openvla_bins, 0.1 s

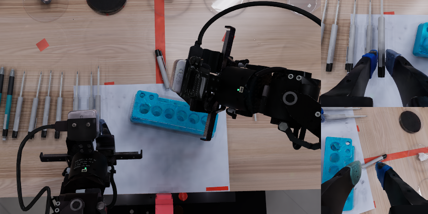R 27 -50 578, -67 -20 71, 20 -98 -9, 19. L -115 30 657, -2 -60 80, 100 -3 1, 9. Camera 698, 0 -13 -99

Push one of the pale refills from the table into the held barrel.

128 128 133 119 130 138 53 128 128 128 128 128 128 0
